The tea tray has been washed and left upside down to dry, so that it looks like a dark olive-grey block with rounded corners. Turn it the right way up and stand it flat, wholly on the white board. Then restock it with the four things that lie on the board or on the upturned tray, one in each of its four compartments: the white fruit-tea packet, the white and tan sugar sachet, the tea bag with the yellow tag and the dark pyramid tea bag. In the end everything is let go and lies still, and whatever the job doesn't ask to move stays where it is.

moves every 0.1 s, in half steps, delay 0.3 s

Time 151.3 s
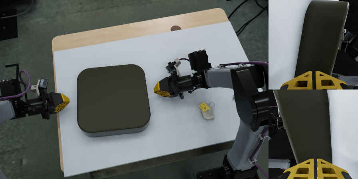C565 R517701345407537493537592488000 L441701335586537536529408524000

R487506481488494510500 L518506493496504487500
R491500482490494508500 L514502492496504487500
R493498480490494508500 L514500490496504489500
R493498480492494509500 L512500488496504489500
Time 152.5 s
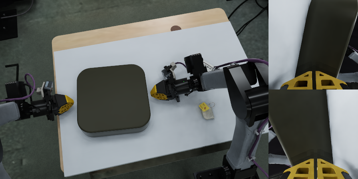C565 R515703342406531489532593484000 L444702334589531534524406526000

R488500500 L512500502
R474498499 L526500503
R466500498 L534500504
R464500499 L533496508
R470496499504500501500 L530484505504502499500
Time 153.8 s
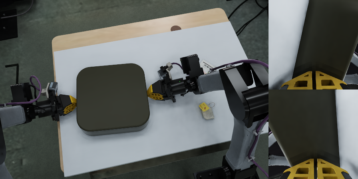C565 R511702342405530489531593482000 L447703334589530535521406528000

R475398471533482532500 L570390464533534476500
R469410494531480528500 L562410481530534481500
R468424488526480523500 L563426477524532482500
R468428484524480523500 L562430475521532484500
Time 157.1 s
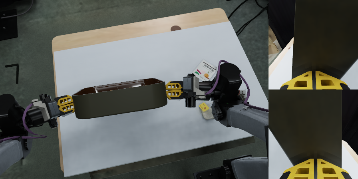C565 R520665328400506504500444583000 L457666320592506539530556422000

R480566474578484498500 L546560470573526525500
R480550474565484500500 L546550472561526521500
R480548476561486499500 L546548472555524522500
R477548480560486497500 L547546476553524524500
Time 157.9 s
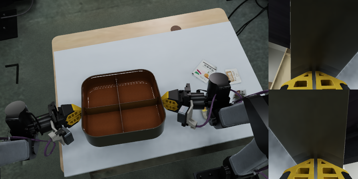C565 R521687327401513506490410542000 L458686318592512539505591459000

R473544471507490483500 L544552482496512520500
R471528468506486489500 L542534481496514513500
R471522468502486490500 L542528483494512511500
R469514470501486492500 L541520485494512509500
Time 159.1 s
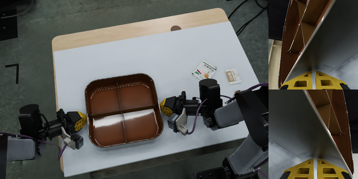C565 R522703329408535516474413543000 L458701318584532544490588454000

R474500477496488499500 L535508488489512502500
R474498477496486501500 L535506488492512501500
R474496477495486503500 L535504488492512501500
R474494477495486503500 L535502488494514499500
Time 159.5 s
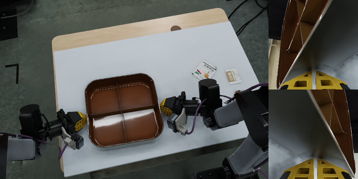C565 R522703329409537516473414544000 L458702318583534544490587452000

R474494475495486503500 L535502488494514499500
R474494477495486503500 L535502488494514499500
R474494477497486504500 L535502488494514499500
R474494477497486504500 L535502488494514499500
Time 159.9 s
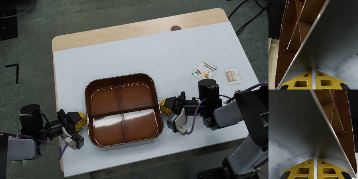C565 R522704329409538516473415544000 L458702318583535544489587452000

R482498485496492499500 L521506494491506502500
R493502495495500495500 L508510501491500506500
R508498499495500493500 L492504501491498506500
R524490504497502495500 L476498500493498507500
R541476511496508491500 L469484502484486511500
R554466516492514486500 L468466508479476514500
R565460520483522481500 L463456512474466518500
R572464515474526477500 L461462513466458518500
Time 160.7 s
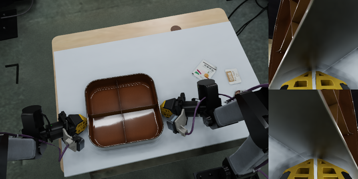C565 R524705327410541514470418549000 L458705315582539541488583445000

R582476509464532473500 L460474507458454519500
R587484504459536470500 L459480503456452520500
R589488500457536468500 L462478497456452520500
R591486500457538468500 L460478495456450520500
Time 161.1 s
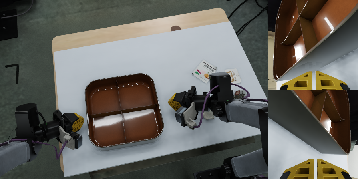C565 R533696332415548521471423556000 L454698316574549547491576436000

R595486501457538466514 L459476492455450522514
R600484500459538466506 L457474490455450522507
R602482498462536465509 L456472486457450523514
R602482496464534463500 L457472482459450523509
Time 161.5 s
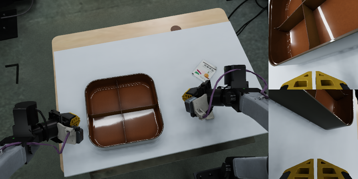C565 R546693335426562526474438574003 L452695315561563549499562421003

R577490490471524470506 L460478485468460519507
R577492490471522470514 L460476485470460519514
R585494489469524468514 L459472482470458519514
R574494493477520471508 L466468488476466518508
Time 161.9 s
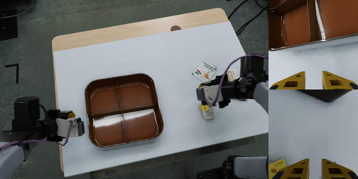C565 R559689339439574528481452586011 L449692313547576545510546412017

R580490494477520469514 L466464488476464518515
R585488493474520467514 L462462483474462520514
R574490493477516471508 L466466486478468518507
R582486495477516469514 L463466481476466520515
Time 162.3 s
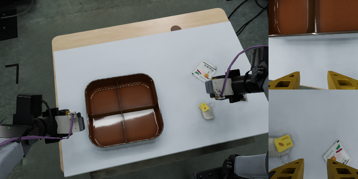C565 R568687340450583526484462591031 L446691311537584539520534408037

R587488490474518467514 L462470477472462521515
R577490490477514471508 L465474479476468520508
R583490491477514467514 L463476479472466521514
R590494486474514465514 L458476472467462523514
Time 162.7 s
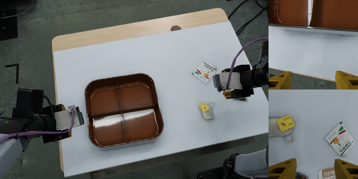C565 R580684343464591522488472595051 L444687310527590533532524408058

R576494487477512469508 L464478477474468520507
R582510486476512467513 L462472473472466521514
R584526485472514464513 L461472468467464523514
R578546486470518464510 L461468468465462524515
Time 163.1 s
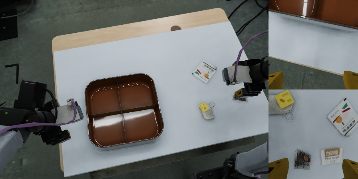C565 R590683345476596517491480598067 L442685309519595525543515411074

R564554485472520464500 L461468468467464524508
R551550487477522467500 L462472463469468523500
R541534489485518473500 L465478467478476520500
R528536489488514477500 L465476467482482519500
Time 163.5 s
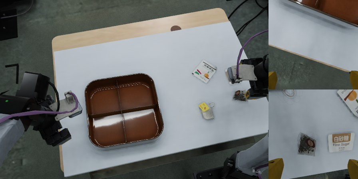C565 R597689345486599506493493600079 L440682308512598515554506416092

R523534488491510482500 L467474470485486518500
R518536489493510484500 L468472476487488518500
R520532489492508486500 L469472478489488516500
R518528491494508487500 L469474478489490516500
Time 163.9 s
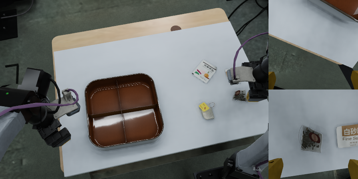C565 R600695345494600502499498600079 L439681305508599506562500421092

R518524493494508487500 L469476478489490516500
R516524491494508487500 L469476480491490515500
R516526491492506486500 L469476480491492515500
R516522489492506486500 L471476482491492515500
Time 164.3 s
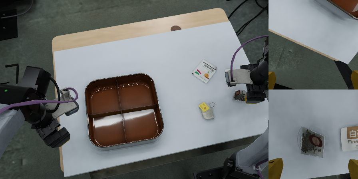C565 R600698345495600502500498600079 L438679303507600503564498423092

R516516489494506489500 L472476485493494515500
R516510489494506489500 L472480485495494515500
R515506486494506489500 L472482485496496513500
R515506486494506489500 L472482487496496513500
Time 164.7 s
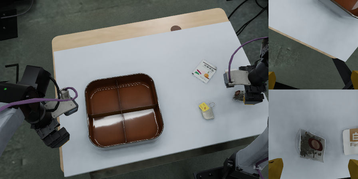C565 R600701345496600501501499600079 L438679303506600501565497424092

R515506486494504491500 L474482487496496513500
R512504488496504491500 L476484487496498511500
R509502494497502493500 L482488489497498508500
R505502495 L487494492497498506500
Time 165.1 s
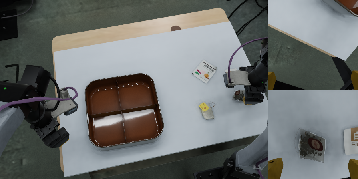C565 R601701344498600500502500600079 L436677302503600500566498425092

L493496495
L498496500
hold
L502498502
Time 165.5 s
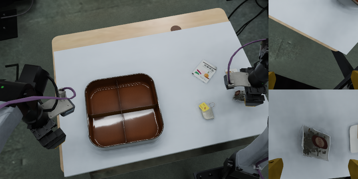C565 R602702343501600499503501600079 L434677301499600498566499425092

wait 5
R502516500500504500496
R502532498500508500500
R504542499500508500500
R506544501500506500500
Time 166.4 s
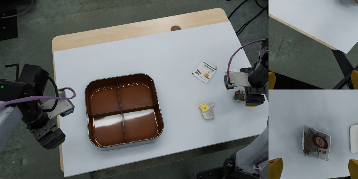C565 R602702343501600499503501600078 L434677301499600498567499425092

R505536505
R507528505
R507522505
R506522503
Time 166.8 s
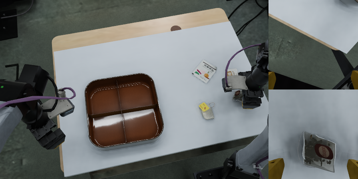C565 R602708342501600498505502600076 L434677301499600498567499425092

R504524501
R504526499
R504526499
R504528499
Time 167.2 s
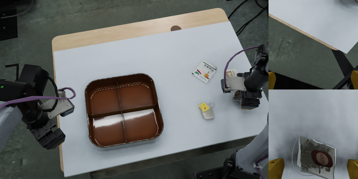C565 R602710343501600500505500600076 L434677301499600498567499425092

R504534499
R505538497
R503534496
R503528496
R503528496496502501480
R503530496496502501480
R503530496498502502470
R503530496498502502480
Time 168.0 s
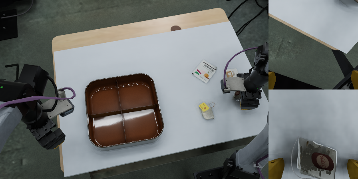C565 R602710343501600499506501600068 L434676301499600498567499425092

R502530498498502502482
R502524500500502502487
R502514500498502502488
R501504496497502504488
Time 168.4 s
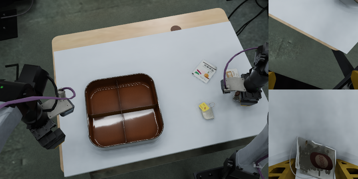C565 R602710343502600499506501600043 L434676301499600499567500425092

R502488498
R502472500
R502444500
R502418500
R504426501
R501444496
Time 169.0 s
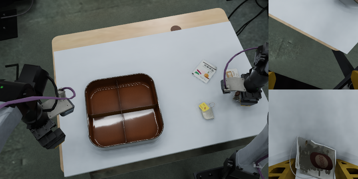C565 R602708343501600498506502600043 L434676301499600499567500425092

R498466489
R499478492
R501478496
R502478500
